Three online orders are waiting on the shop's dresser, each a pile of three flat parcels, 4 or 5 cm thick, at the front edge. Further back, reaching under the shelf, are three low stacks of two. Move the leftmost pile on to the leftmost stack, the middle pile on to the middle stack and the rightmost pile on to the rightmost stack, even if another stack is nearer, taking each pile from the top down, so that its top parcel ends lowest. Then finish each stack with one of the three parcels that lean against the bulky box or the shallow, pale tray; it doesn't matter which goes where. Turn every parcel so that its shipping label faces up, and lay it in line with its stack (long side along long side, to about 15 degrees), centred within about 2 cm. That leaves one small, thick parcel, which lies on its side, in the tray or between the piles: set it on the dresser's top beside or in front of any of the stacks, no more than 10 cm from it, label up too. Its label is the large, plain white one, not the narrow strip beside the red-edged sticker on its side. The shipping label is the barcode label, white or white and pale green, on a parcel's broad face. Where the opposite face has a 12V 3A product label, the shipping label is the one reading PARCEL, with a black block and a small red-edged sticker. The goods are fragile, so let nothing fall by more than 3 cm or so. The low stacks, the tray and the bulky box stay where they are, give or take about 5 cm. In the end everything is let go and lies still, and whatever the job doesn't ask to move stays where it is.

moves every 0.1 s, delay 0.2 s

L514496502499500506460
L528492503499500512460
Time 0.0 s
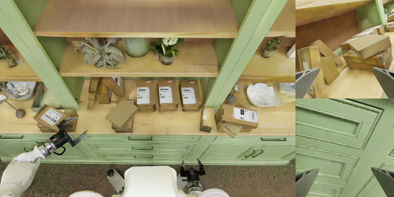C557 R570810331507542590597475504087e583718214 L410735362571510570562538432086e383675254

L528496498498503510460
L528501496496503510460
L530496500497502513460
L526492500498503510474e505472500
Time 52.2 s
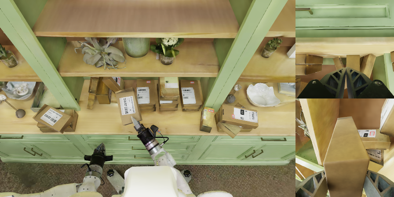C557 R478737372441476578528584547043e560736246 L437756342501540591400500501000e382673255

R498490498533512461490
R497491498533512461490
R497492498532512461490
R497492498532512461490
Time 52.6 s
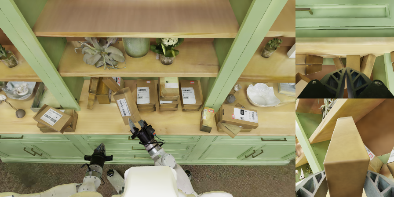C557 R478737372442476578574525563043e564736248 L437756342501540591400500501000e382673255

R498491499532512461490
R498492499531512461490
R499494499531512461490
R498493499531512461490
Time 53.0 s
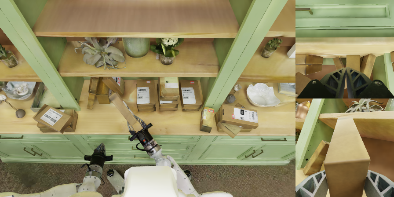C557 R477736372442476578576451542043e567735250 L437756342501540591400500501000e382673255

R498494499531512461490
R497495499532512461490
R498496499532512460490
R508490509516511476490
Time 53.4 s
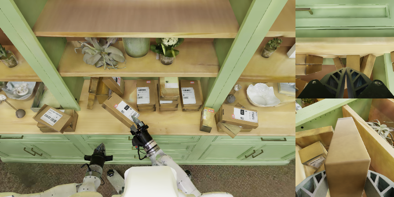C557 R477736371442475577535406496043e570735253 L437756342501540591400500501000e382673255

R518483519501512493490
R520478521498511499490
R520478521498511499490
R522479523497512498490
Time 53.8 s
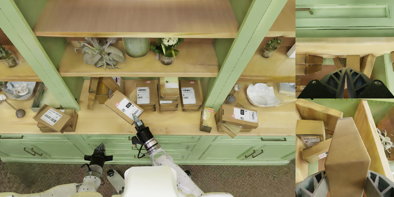C557 R483732377450479584511402482043e571735255 L437756342501540591400500501000e382673255

R520478521498511499490
R521476521498511500490
R523477523497513499490
R521477521498512499490
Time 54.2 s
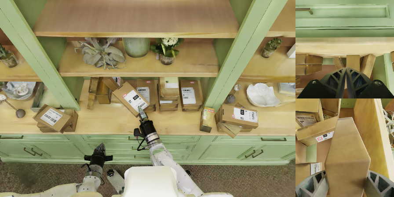C557 R492728386464486592505401487043e569735256 L437756342501540591400500501000e382673255

R521477519498511500490
R525478521497512500490
R517481514499508500490
R514482511500507500490
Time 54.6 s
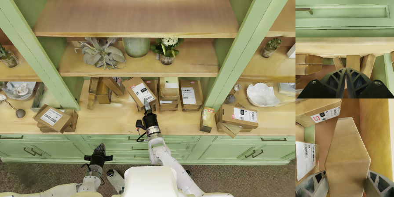C557 R502722395481493598500400493043e565736259 L437756342501540591400500501000e382673255

R518486512498508500490
R523482515498510500490
R526481516498511500490
R526483515497511500490
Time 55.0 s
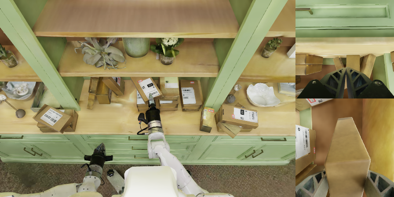C557 R509718399492496600499400496043e562735263 L437756342501540591400500501000e382673255

R528485514497511500490
R528487512497511500490
R527489511496511500490
R523491509496509500490
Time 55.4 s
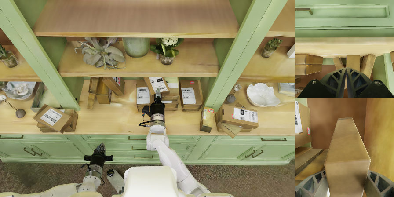C557 R521715405508502600497400502043e559735269 L437756342501540591400500501000e382673255

R521492508496508500490
R519495506496508500490e483499505
R516495505497507500490e481499502
R508498502498504501490
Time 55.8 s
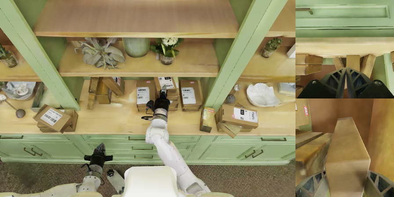C557 R529713408521509597497401510043e555734273 L437756342501540591400500501000e382673255

R508498502499503500490
R508496502499503500490
R510497503499504501490
R506496502e489499499
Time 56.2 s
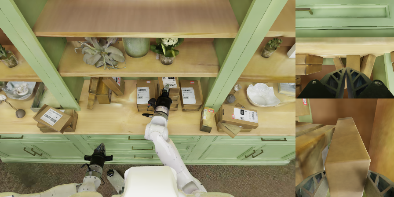C557 R533714409526512596498401513043e550733274 L437756342501540591400500501000e382673255

R503498501e489500497
R502502501499501500490
R502504502
R502503502
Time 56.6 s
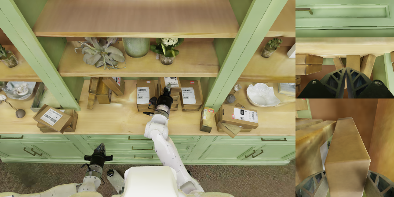C557 R535715409528513595498401514043e548733274 L437756342501540591400500501000e382673255

R502504502
R501503501
R501502500e495500498
Re495500498
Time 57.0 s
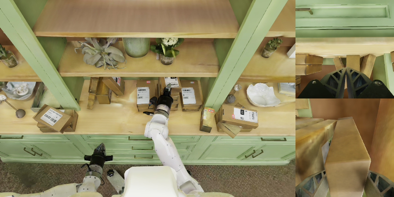C557 R535715410529513595498401514043e547733274 L437756342501540591400500501000e382673255

R501502499
hold
hold
R501503501494500504522
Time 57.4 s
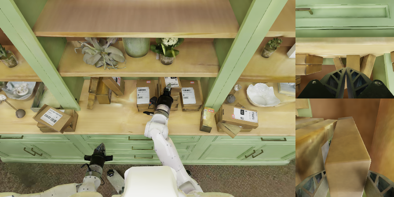C557 R535715410529513595498401514043e546733274 L437756342501540591400500501000e382673255

R502505502488501507522
R501504503486501509518
R501495504488501509500
R498495495493501505500
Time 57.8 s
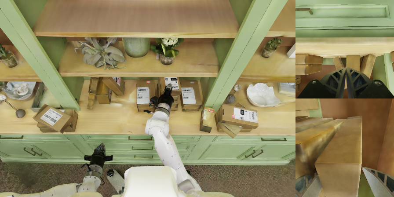C557 R536718410528529591506404529062e544732277 L437756342501540591400500501000e382673255

R495494487
R492495482
R491496480
R492496482e504505489
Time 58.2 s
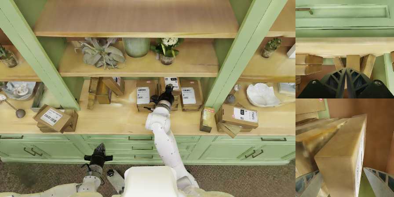C557 R535718406528537589510407535063e542731279 L437756342501540591400500501000e382673255

R493496485e504504492
R495496488
R496497493
R497489495
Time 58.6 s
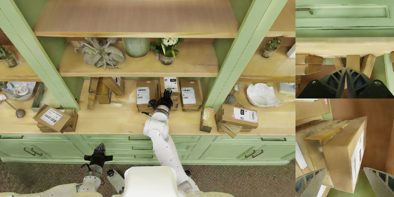C557 R533718400528537589511407535063e542732275 L437756342501540591400500501000e382673255

R497481494
R496483497
R497490500
R499495501
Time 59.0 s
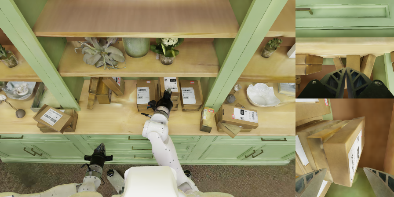C557 R532715397528537589511407535063e542732275 L437756342501540591400500501000e382673255

R499495501
R499496501
R499496500
R499496500
R499498500
hold
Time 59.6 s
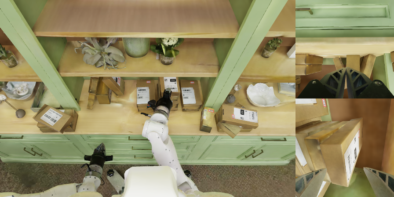C557 R532714397527537589511407535063e541732275 L437756342501540591400500501000e382673255

hold
hold
hold
R515500497498499496460
R530501494496497491460
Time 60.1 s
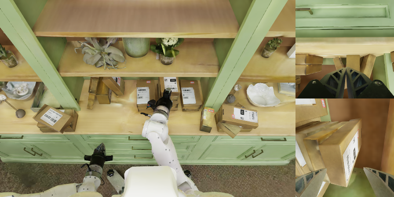C557 R532714398527536589511407535063e543732275 L437756342501540591400500501000e382673255

R527502495496499493460
R527502494496499493469e503503491
R532502493495497491482e505504489
R533503493496499493500
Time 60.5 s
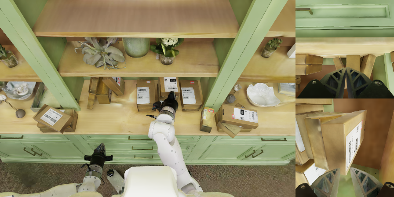C557 R541714396528538588498408540003e548733274 L437756342501540591400500501000e382673255

R533503494495499492500
R534503493494497490500
R540502493494497489500e511502492
R526501495497499494500e497502492
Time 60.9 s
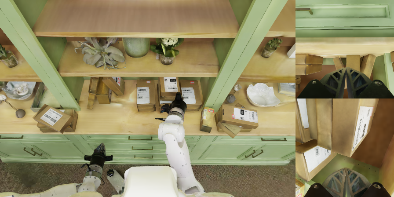C557 R553715393529541587485413546000e551734272 L437756342501540591400500501000e382673255

R525503495496500495500
R531504495494497492500
R541502494494497490500
R528500496496499493500e502501497
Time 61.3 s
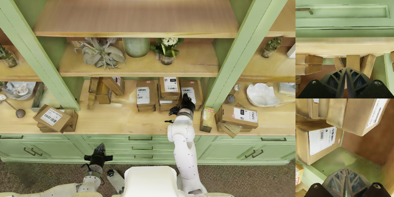C557 R564716391530543585473418551000e554735270 L437756342501540591400500501000e382673255

R527501496495499493500e498500499
R530504496494497493500
R541503495493498491500
R541503496493498490500
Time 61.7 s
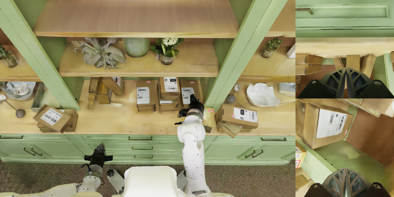C557 R575716390531546583462426555000e559734270 L437756342501540591400500501000e382673255

R541502497492497490500
R540503498492497490500e513497505
R541501499492497490500e511496507
R540503500492496492500
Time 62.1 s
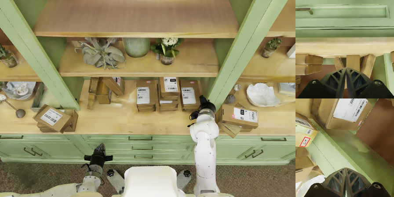C557 R592718389534551579447441561000e569733271 L437756342501540591400500501000e382673255

R540502500492497492500
R540503501491497492500
R539503503491496491500
R538502502492497492500
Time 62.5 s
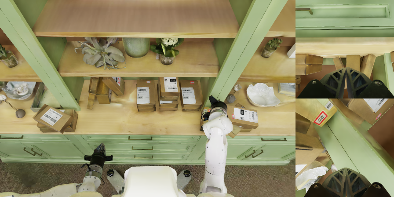C557 R604719389534556575438454563000e575730273 L437756342501540591400500501000e382673255

R537504503491496493500
R538504505490495492500e545476502
R533502504492497494500e546474498
R534504503491497493500
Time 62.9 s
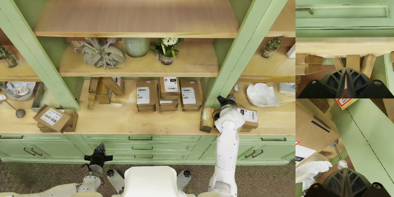C557 R618721391535561571429469563000e586724276 L437756342501540591400500501000e382673255

R534507505490495493500
R533505505491495494500e535469500
R533507505490495494500e538463499
R538510504487494492500
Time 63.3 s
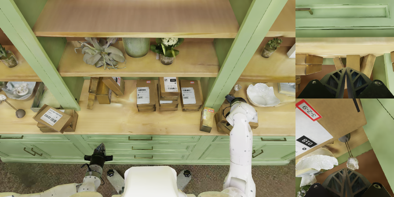C557 R630723393536567565422483561000e600714277 L437756342501540591400500501000e382673255

R530509504489495494500
R530510504490496495500e519468506
R532514504487494495500e522461507
R530511500489496495500
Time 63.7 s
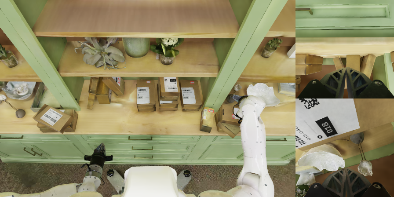C557 R641727396536573558416498555000e610702278 L437756342501540591400500501000e382673255

R526513500489495496500
R526520501487493496500
R528514497489496496500
R525516497489496497500
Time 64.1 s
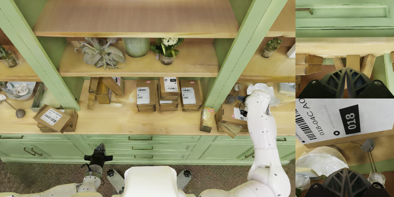C557 R651734397535580548412512545000e615688282 L437756342501540591400500501000e382673255

R525522498487493498500
R524516495489496497500
R523512494491497497500e492477519
R518514495491496498500
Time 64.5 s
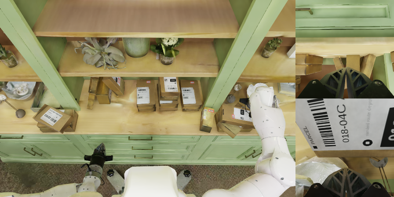C557 R658742396533586539409519536000e616675288 L437756342501540591400500501000e382673255

R511509485495500500500
R503501476499504501500
R499499472502507502500
R493500474503508504500
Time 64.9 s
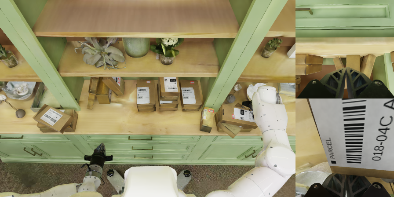C557 R662746390533588533409522534000e615670289 L437756342501540591400500501000e382673255

R493501473502509505500
R494501473502510505500
R494501473502510505500
R494502473502509505500
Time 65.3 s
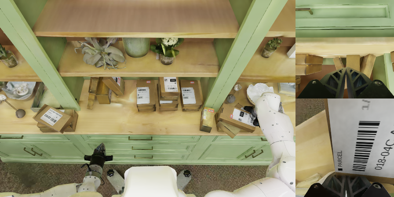C557 R660745380532589532413514547000e621669278 L437756342501540591400500501000e382673255

R493502472502510505500
R493502472501510504500
R493502472501510504500
R493502472502510505500
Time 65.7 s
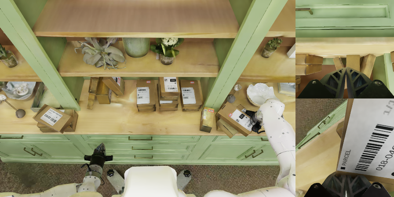C557 R657745369531590530422506562000e624667267 L437756342501540591400500501000e382673255

R496502475501509504500
R499501479501508503500
R505494491506505501500
R513488499510503498500
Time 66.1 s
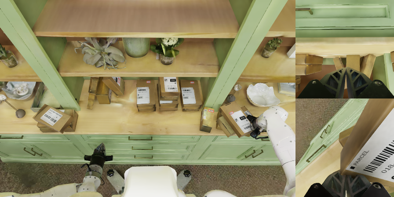C557 R655745361529591530429500570000e625665260 L437756342501540591400500501000e382673255

R514485500514502498500
R512485497516502499500
R511487491517502500500
R508490489518502502500
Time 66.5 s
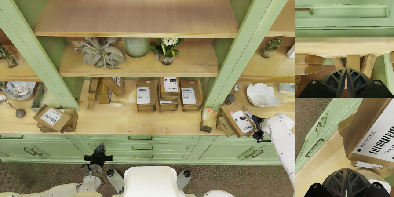C557 R660739362532583546431487572000e625661250 L437756342501540591400500501000e382673255

R505494485518501504500
R503497482517500505500
R500501478516500507500
R498504476516500508500
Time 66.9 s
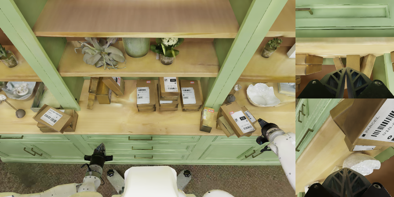C557 R662735358528569567433464565000e623657235 L437756342501540591400500501000e382673255

R496506474515500510500
R495507474515499511500
R496507475514498512500
R497509475513498512500
